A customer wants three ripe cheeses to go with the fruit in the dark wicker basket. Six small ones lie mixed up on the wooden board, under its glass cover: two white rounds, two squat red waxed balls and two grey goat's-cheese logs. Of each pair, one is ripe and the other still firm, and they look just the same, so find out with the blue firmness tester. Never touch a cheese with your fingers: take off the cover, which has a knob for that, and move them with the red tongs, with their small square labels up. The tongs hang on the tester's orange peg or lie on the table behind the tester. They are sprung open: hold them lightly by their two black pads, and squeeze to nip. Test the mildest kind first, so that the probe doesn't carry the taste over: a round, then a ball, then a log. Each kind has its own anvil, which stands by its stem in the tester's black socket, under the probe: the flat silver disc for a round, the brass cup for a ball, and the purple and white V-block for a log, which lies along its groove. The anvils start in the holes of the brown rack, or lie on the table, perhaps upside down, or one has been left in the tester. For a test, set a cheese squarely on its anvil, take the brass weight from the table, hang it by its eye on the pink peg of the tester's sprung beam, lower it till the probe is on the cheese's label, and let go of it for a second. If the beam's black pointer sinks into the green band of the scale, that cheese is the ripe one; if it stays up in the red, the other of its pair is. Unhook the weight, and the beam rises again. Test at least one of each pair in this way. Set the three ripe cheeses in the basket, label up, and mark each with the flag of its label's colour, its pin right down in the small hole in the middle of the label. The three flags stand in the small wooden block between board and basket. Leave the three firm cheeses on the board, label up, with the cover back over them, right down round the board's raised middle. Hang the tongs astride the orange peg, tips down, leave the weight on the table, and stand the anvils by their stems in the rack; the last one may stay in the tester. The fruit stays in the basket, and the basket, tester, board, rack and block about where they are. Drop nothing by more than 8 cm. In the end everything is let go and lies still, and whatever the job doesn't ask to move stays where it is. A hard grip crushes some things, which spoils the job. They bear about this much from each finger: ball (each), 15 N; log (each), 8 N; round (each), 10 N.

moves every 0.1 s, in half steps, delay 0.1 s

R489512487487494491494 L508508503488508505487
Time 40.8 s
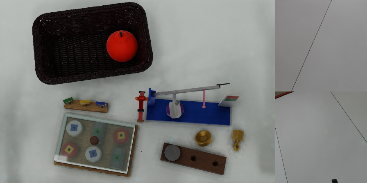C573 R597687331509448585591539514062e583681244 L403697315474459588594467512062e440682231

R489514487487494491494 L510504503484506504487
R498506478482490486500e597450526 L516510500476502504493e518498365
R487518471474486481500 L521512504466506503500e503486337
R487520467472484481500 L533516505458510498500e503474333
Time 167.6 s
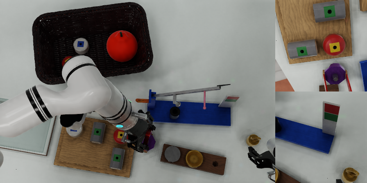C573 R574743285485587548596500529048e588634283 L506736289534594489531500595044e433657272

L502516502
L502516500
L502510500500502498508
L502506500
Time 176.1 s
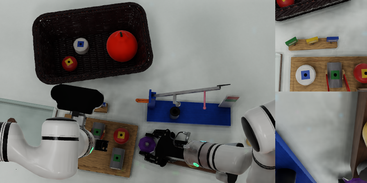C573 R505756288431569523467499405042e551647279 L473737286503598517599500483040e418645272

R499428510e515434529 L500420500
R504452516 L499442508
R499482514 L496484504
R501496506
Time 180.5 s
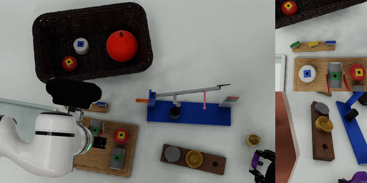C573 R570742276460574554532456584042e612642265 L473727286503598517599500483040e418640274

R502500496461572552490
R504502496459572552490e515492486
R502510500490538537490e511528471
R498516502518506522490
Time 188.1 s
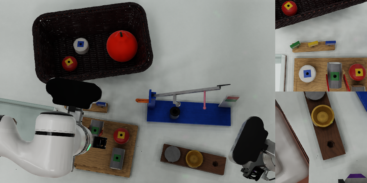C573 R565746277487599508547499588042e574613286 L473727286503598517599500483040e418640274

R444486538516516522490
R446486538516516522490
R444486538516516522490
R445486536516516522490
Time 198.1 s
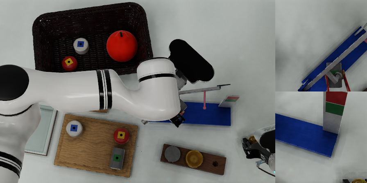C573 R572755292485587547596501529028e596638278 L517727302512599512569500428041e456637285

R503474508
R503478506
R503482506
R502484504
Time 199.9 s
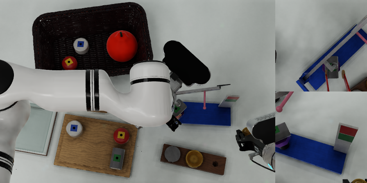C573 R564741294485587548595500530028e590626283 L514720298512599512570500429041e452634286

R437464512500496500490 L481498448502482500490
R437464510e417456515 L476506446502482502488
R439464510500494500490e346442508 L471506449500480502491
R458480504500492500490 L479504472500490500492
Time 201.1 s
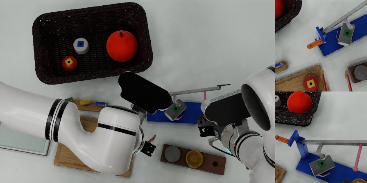C573 R540726300482586547594501534028e540606277 L499721284509599515587500450046e441636285

R488494501e466494477 L486500503500496500500
R490494501e459496472 L488502503500496500500
R488496499 L488502503502496500500
R490496501 L488500501502496500500
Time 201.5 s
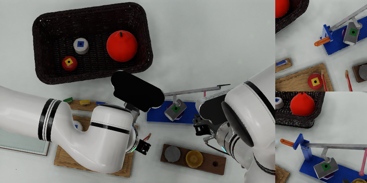C573 R537725300482586547594501534028e534604274 L497721285508599515588500453046e439636284

R490496501500498500490 L490500501
R494496503e474500481 L492500503
R498498502e474502483 L496500502
hold
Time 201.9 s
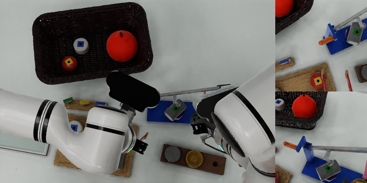C573 R536724300482586547594501534028e532603271 L495721285508598516589500454046e437636284

hold
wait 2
R501500510
R502500520
R503500528e493498493
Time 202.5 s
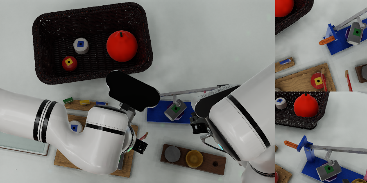C573 R536724302482586547593500536028e530604270 L495721285508598516589500454046e437636284

R503500530e489498491
R506520518
R515538511
R524552500
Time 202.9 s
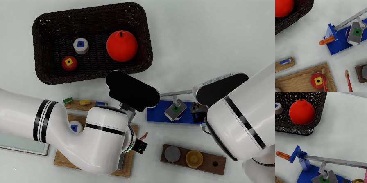C573 R537726307482586548594500535028e530606271 L495721285508598516589500454046e437636284

R522552496e497560512
R515538492e494544503
R509532491
R508530495
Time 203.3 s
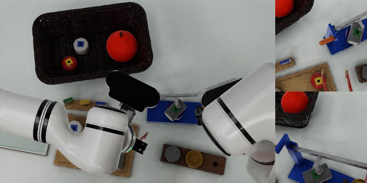C573 R540734308482586547594500535028e530616273 L495721285508598516589500454046e437636284

R506528495
R504524496
R504520496
R504512498
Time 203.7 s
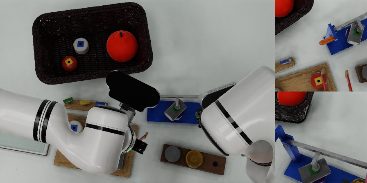C573 R541739307482586547594500535028e531621274 L495721285508598516589500454046e437636284

R502510498
R502512498
R502514498e515506511
R502514498e517504512
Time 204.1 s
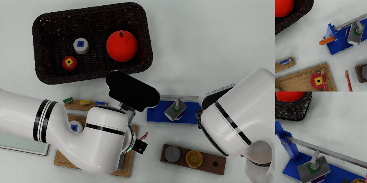C573 R541741307482586547593500536028e532623274 L495721285508598516589500454046e437636284

R504508500
R502504500500502500514
R502502500500500498512
R502502500500500498510
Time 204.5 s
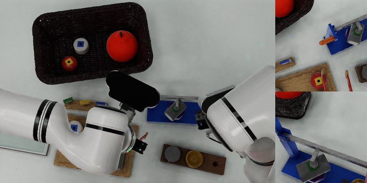C573 R542743307482586547594500535033e533624276 L495721285508598516589500454046e437636284

hold
hold
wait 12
R498514498
R498530498
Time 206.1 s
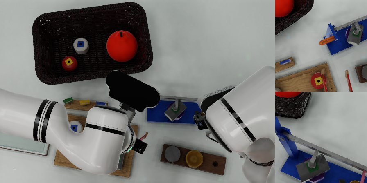C573 R542743307482586547594500535038e533624276 L495721285508598516589500454046e437636284

R502524496498500500461
R504508496498500500461e511504507
R502500500500500500473
R502500500500502500472
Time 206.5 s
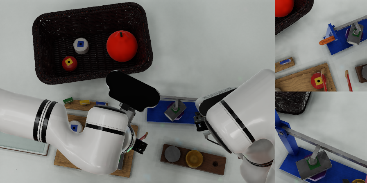C573 R541747307482587547593500536028e534627276 L495721285508598516589500454046e437636284

R502500500500502500472
R500470500
R498440500
R493424509
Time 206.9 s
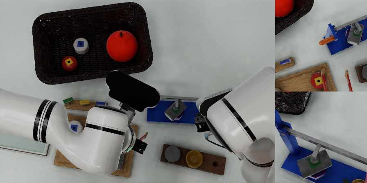C573 R542743306483587546594500535028e533624276 L495721285508598516589500454046e437636284

R493448511
R483450510
R476438504
R471432511
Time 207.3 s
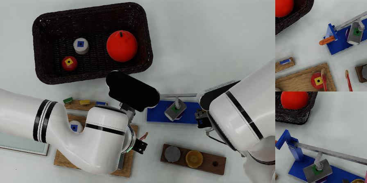C573 R540732306483587546594500535028e532612274 L495721285508598516589500454046e437636284

R479454496e470464465
R490476479e460494464
R510496465 L522506514500512500500
R529504465 L541512528500524500500
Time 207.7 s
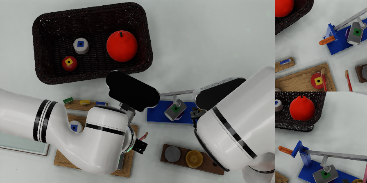C573 R537724303482587547594500535028e527606268 L496721286508598516588500452046e438636284

R549522473500502500490 L553512531498528500500
R554536482 L553512529498528500500
R556542480498504500490e532572535 L553510531500526498500
R552544481 L553512531500526498500
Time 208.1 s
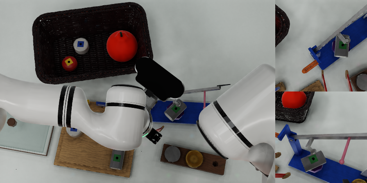C573 R547729299483586547594500534028e530616273 L505724293511599513576501435046e444636285

R553544483500504500490 L552514533500516500500
R553544483 L550514533500506500500
R554544482498504500490e576552534 L539510524
R554544480e586544533 L528508515
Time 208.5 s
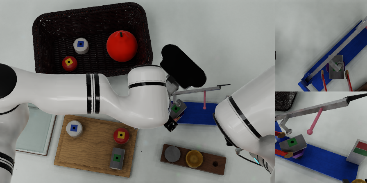C573 R558738296484587547594499533028e539630278 L514727301512598513569501427046e452636285

R557540488500508502490 L515504505498500498484
R557540488500508502490 L508500499498500498484
R543548488 L504498498500500500489
R535556490e564542499 L502498500500500500491
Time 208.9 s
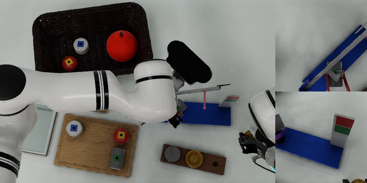C573 R569747293485587548595500530028e553640282 L517728302512599512569500427040e455637285

R517550492e554530500 L502500500500502500491
R512540499 L502500500500500500491
R502520504502502500524 L500486496
R500506498500502500524 L497474494
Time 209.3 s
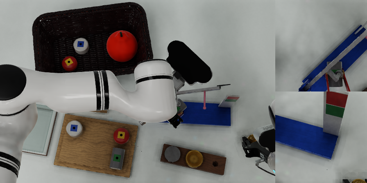C573 R572756292485587548596500529029e561646281 L517727302512599512569500427040e454637285

R500500498500500500520e521492506 L482474486
R500500500500500500505e525492506 L469480475
R511470491 L467476475
R512444477 L470470483
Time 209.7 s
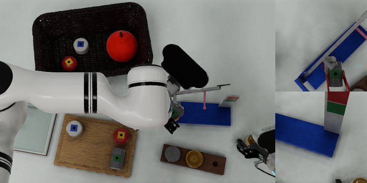C573 R572755291485587547596500529050e564645282 L513722297513598512568500427040e451634286

R508440477 L476468486
R501436488504498502500 L485484491
R497430494504494502500 L494496499
R496440498504494502500
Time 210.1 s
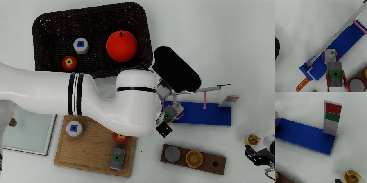C573 R574743286485587547595500530051e565641284 L510718295513598512568500427040e447631286

R484454504509484505500
R474462503511472509500
R472468499511470511500
R470470501513472511500
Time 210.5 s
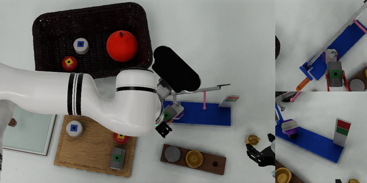C573 R570734286474583549590502544051e567639284 L510718295512598512569500427040e447631286

R472468503513472511500
R472468503513470511500
R472468503513470511500
R472468501513470511500
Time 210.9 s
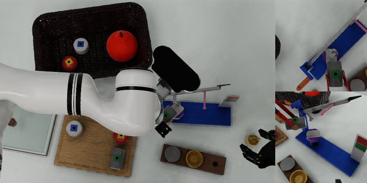C573 R564727286457576548577503563051e572641284 L509718295512598512569500427040e447631286

R476470502513472509500e528488501
R480474502511478509500e528482503
R486478503509484507500
R494488503506492503500
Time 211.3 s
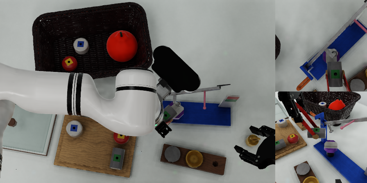C573 R559722286443570544564503577051e575640284 L509718295512599512569500427040e447631286

R494490505506492501500
R492488503506490503500
R490486505506490503500e521480504
R492486503506490503500e522476504
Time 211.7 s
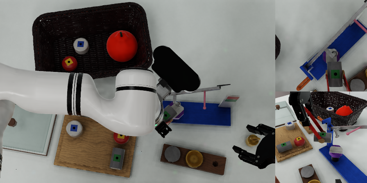C573 R557720286439567542558502581051e576640284 L509718295512599512569500427040e447631286

R497486506506492503500
R494488505506492501500
R496490504504494502500
R498494504
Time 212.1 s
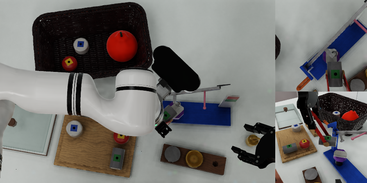C573 R556718286435565540553501585051e578637284 L509718295512599512569500427040e447631286

R500496504
R500496504
R500496504
R500498504
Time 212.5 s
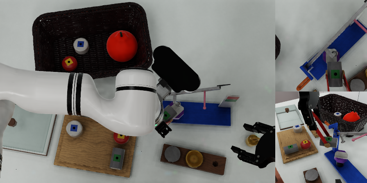C573 R556718286435565539552501585051e578637284 L509718295512599512569500427040e447631286

hold
Re508492501
Re508492501
hold
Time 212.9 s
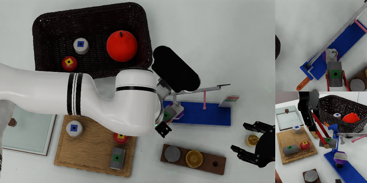C573 R556718286435564540552500585051e579636284 L509718295512599512569500427040e447631286

hold
hold
L480492482500492500490
L460486466500482500490
L450484463500480500490
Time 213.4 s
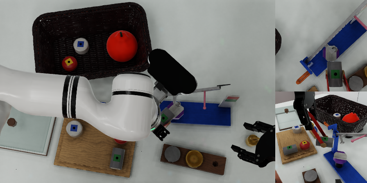C573 R556718286435564540552500585051e579636284 L507717292512599512572500431040e445631286

L450482463500482500490
L446482467502480500490
L445482471502478500490
L441486490500476502490
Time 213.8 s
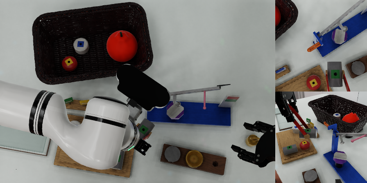C573 R556718286435564540552500585051e579636284 L496713284510598514582500443040e436630285

L439488508500474502490
L441492528500474500490
L446498542500476500490
L455500549500476500490
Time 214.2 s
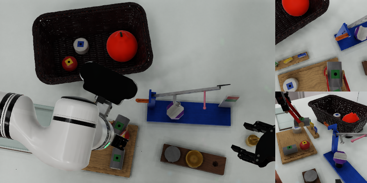C573 R556718286435564540552500585051e579636284 L484711287507599516591500458040e427628282

L459500550500478500490
L465500556500478498490
L468500560500478498490
L478500563500478500490
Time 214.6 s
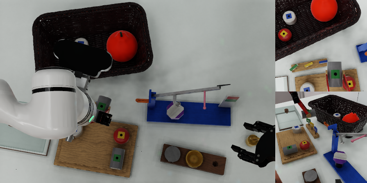C573 R556718286435564540552500585051e579636284 L476711298505599516596500473040e420627279

L486500564500476500490
L499498566502478500490
L505498566502480500490
L509500565500482498490
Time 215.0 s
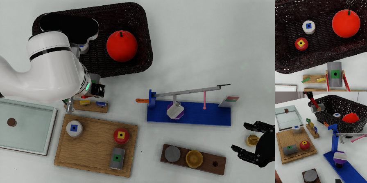C573 R556718286435564540552500585051e579636284 L472711311501599517599501490040e422626280

L509500567500482498490
L509498567500480500490
L511498565502480500490
L510504563502482498490
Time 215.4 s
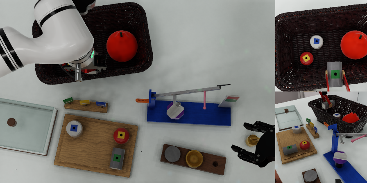C573 R556718286435564540552500585051e579636284 L473711325499599517600501504040e429627283

L508508563500482498490
L508532543500488500490
L512554521502496500490
L506566503e518548496
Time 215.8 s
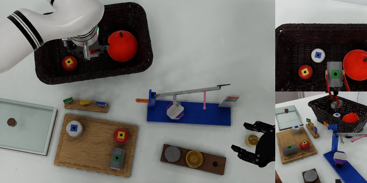C573 R556718286435564540552500585051e579636284 L474715336498598517599500515040e437629285

L500566500e513548493
L502542498
L502534500
L500536504
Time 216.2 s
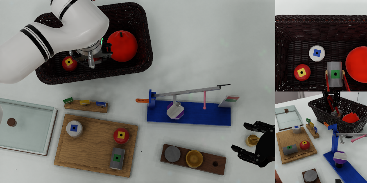C573 R556718286435564540552500585051e579636284 L474726336497598517599500515040e440636284

L498540498
L500530500
L500524500
L502520500
